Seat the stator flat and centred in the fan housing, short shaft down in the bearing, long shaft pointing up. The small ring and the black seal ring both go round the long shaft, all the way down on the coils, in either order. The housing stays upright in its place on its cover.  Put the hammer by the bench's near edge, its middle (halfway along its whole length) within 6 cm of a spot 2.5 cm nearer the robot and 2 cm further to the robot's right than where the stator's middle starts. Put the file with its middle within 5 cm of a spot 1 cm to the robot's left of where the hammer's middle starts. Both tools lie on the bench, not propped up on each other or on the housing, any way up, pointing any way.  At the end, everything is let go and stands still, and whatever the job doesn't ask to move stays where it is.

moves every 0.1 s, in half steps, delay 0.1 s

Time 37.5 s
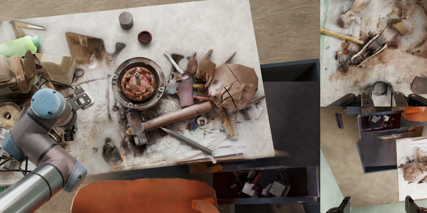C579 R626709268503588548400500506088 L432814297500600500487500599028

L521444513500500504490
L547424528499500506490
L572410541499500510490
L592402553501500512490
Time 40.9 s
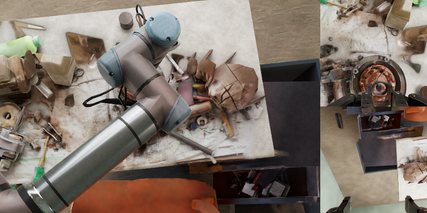C579 R626709268503588548400500506088 L485774328477597497487500599028

L500532500
L500536500
L500540500
L500542500
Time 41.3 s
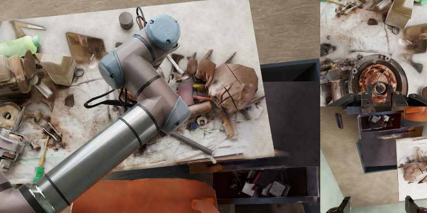C579 R626709268503588548400500506088 L485777328477597497487500599028

L500544500
L500546500
L500546500
L500546500
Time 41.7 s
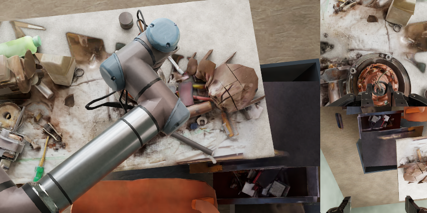C579 R626709268503588548400500506088 L485782328477597497487500599028

L500546500
L500546500
L500546500
L500546500
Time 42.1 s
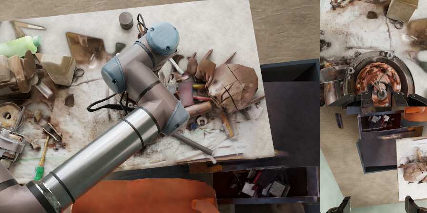C579 R626709268503588548400500506088 L485788328477597497487500599028

L500546500
L500546500
L500534500
L500524500
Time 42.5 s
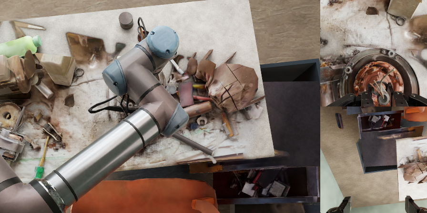C579 R626709268503588548400500506088 L485793328477597497487500599028

L498514500500500500514
L498508500500500500508
L498504500500500500508
L500502500500500500508
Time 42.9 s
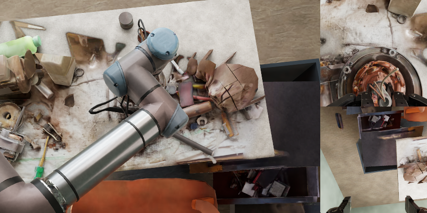C579 R626709268503588548400500506088 L485795328477597497487500599028

L500502500500500500508
hold
hold
hold
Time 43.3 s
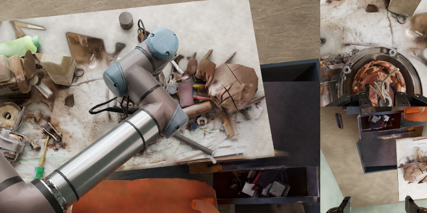C579 R626709268503588548400500506088 L485796328477597497487500599036

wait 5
L500474500
L500448500
L500430500500506500500
L502416502502512500500
L473410509502524504500
L444408515501534506500
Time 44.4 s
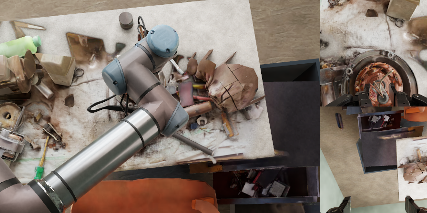C579 R626709268503588548400500506088 L485790328477597497489500599036

L415408522501542508500
L394408527501546508500
L411432521501536506500
L436452514500526504500
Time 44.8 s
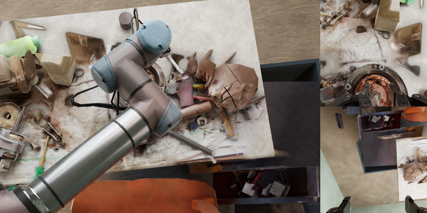C579 R626709268503588548400500506088 L476779330474596502505500600036

L463470508500514502500
L481484504500508502500
L490490503
L494494501
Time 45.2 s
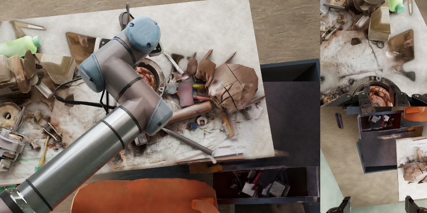C579 R626709268503588548400500506088 L470775332473596504513500599036

L496494502
L498494500
L498494500
L500494500
L483514508
L442566527502504500500
L388628545502510502500
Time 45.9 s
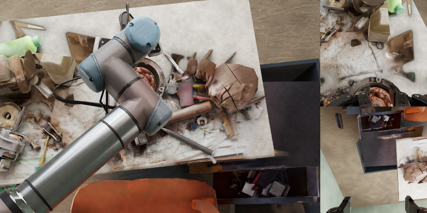C579 R626709268503588548400500506088 L469775332472596504514500599036

L334680552502514504500
L356658541502512504500
L343660531499512506500
L367630518500510504500
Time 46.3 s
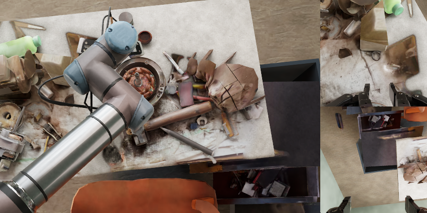C579 R626709268503588548400500506088 L454792338471596506519500598036

L400594510500506504500
L435560504
L464534502
L482516500
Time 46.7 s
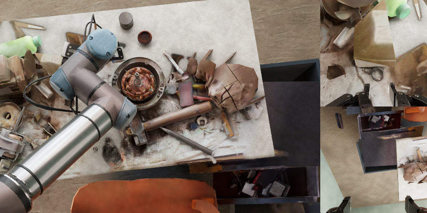C579 R626709268503588548400500506088 L441805339470595507522500598036

L492508501
L496504500
hold
hold
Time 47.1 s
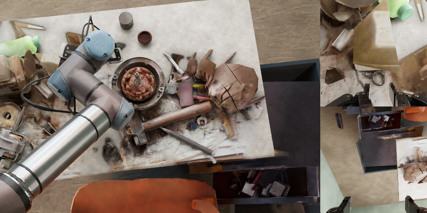C579 R626709268503588548400500506088 L439806339470595507522500598036

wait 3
L502500500
L500500502
L498502502
L498504502
L496504502
L496504503
L494504501
L494506501
L494506501
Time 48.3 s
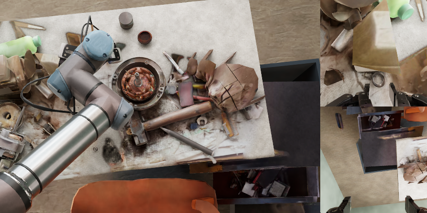C579 R626709268503588548400500506088 L439807339470595507522500598036

L494506501
L494506501
L492506501
L492506501
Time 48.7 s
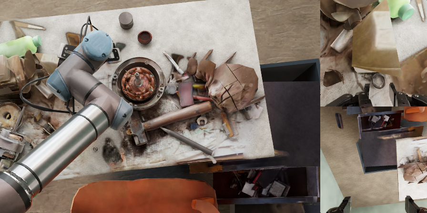C579 R626709268503588548400500506088 L438808340470595507522500598036

L492506501
L492506501
L494506501
L494506501
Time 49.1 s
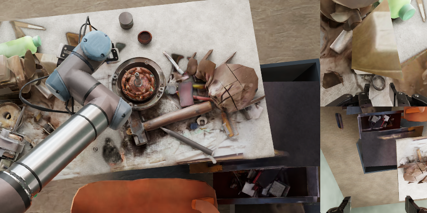C579 R626709268503588548400500506088 L437808340470595507522500598036

L494506501
L494506501
L494506501
L492506501
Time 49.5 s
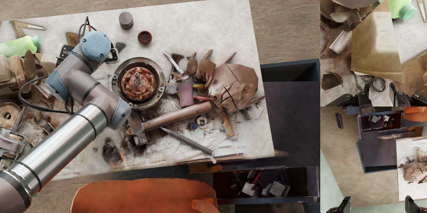C579 R626709268503588548400500506088 L437809340470595507522500598036

L492506501
L492506501
L492506501
L494506501
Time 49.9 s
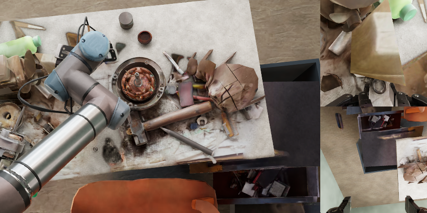C579 R626709268503588548400500506088 L436809340470595507522500598036

L494506503
L494506501
L494506501
L494506501
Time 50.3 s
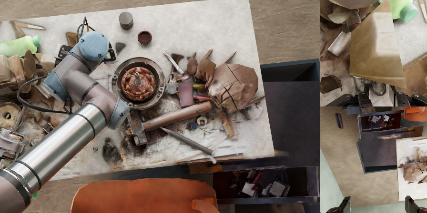C579 R626709268503588548400500506088 L435810340470595507522500598036

L494506501
L494506501
L494508501
L494508501
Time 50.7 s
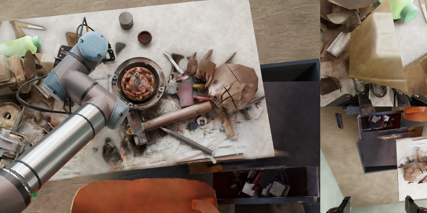C579 R626709268503588548400500506088 L435811340470595507522500598036

L494508501
L494508501
L496508502
L496506502
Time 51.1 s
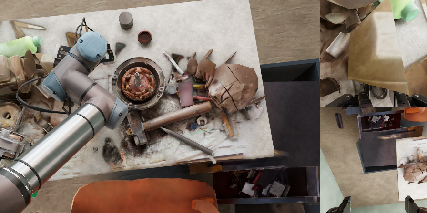C579 R626709268503588548400500506088 L434812340470595507522500598036

L498506502
L498506502
L498506500
L498504500
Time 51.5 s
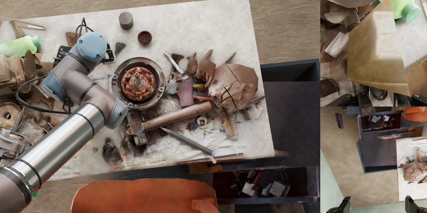C579 R626709268503588548400500506088 L434812341470595507522500598036

hold
hold
hold
hold
L500502500
hold
hold
hold
hold
L500502500
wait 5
L500502500
hold
hold
hold
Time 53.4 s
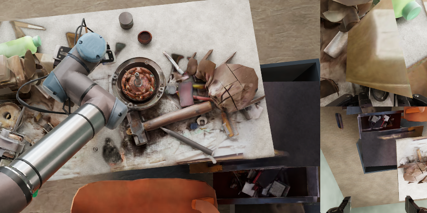C579 R626709268503588548400500506088 L433813341470595507522500598036

hold
hold
L500502500
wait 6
L500498500
hold
hold
L500498500500500500463
L500498500500500500463
L500498500500500500463
hold
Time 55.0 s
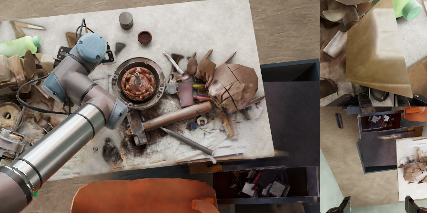C579 R626709268503588548400500506088 L433814341470595507522500598032

L500496498500500500471
L500492498500500500471
L500492498500500500471
L500492498
L502492500
L502492500
L502494500
L502494500
L502494500
L502494500
L502494500
L502494500
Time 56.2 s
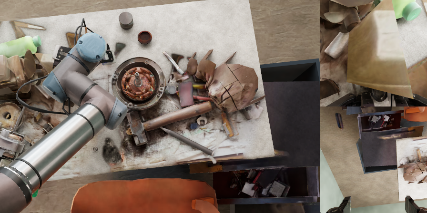C579 R626709268503588548400500506088 L433813340469595507522500598028

L502496500
hold
hold
hold
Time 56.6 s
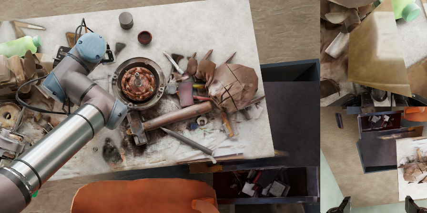C579 R626709268503588548400500506088 L433812340470595507522500598028

hold
L506488501
L512474499
L521456496
L525440495
L548420490500498500490
L568404484500496502490
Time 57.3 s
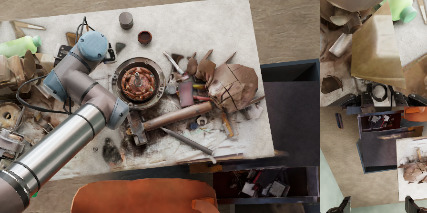C579 R626709268503588548400500506088 L435808340469595507522500598028

L591396479
L606392475500494502490
L616392472502494502490
L623396469502494502490
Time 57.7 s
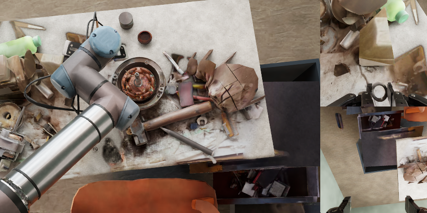C579 R626709268503588548400500506088 L445796338469595506520500598028

L627398467502494504490
L631400467502494504490
L633404468502494504490
L633408466500492504490
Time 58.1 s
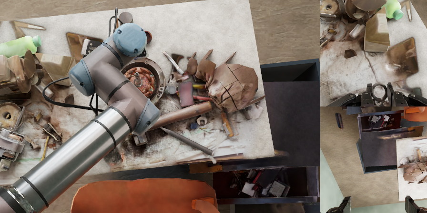C579 R626709268503588548400500506088 L461783334467594506518500598028

L635412466500492504490
L635412466500492502490
L602436474
L569458482
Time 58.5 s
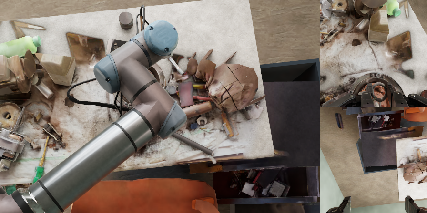C579 R626709268503588548400500506088 L477772330466594505514500599028

L540478489
L519490494
L510498497
L504500498
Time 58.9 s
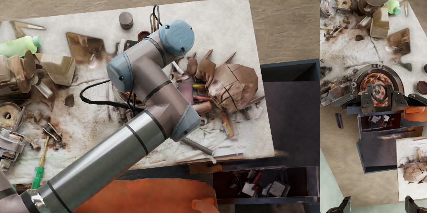C579 R626709268503588548400500506088 L483768328466594505513500599028

hold
L498504502
L498504502
L496506502
L496514502
L496522502
L496532502
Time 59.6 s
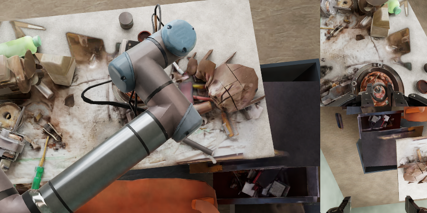C579 R626709268503588548400500506088 L484768328466594505513500599028

L494538499
L496538500
L496536500
L496532500
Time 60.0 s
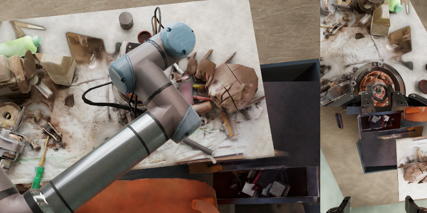C579 R626709268503588548400500506088 L484771328466594505513500599028

L496530502
L496534502
L496538502
L496544502
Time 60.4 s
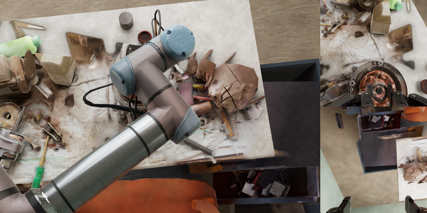C579 R626709268503588548400500506088 L484774328466594505513500599028

L496546500
L496548500
L496548500
L496548502
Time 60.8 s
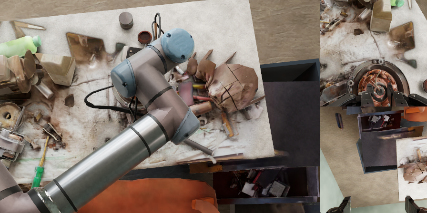C579 R626709268503588548400500506088 L484779328466594505513500599028

L496548502
L496548502
L496548500
L496548500
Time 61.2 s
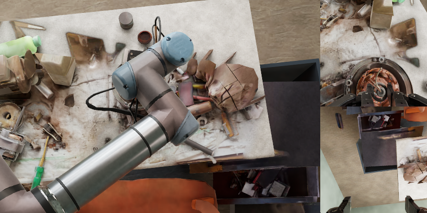C579 R626709268503588548400500506088 L484784328466594505513500599028

L496548500
L496548500
L496546502
L496536502
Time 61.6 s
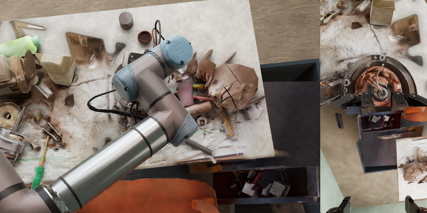C579 R626709268503588548400500506088 L484790328466594505513500599028

L496526502
L494518499500502502514
L494512499500502502508
L494508499500502502508
